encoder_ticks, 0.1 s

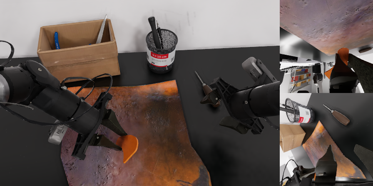R joints 15 97 -50 53 22 10, 365 -147 79, 42 38 -83, -51 -66 -56, 62. L joints -16 111 -65 -50 58 -46, 303 77 75, -13 -64 -75, 92 -36 15, 28. Camera 40 30 575, 61 -1 -79, -4 -100 -2
2215,3155,1481,2646,2299,2157,62,1867,3311,1312,1480,2710,1522,28

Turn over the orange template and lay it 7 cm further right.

2203,3136,1454,2809,2481,2155,67,1897,3304,1346,1231,2779,1597,24
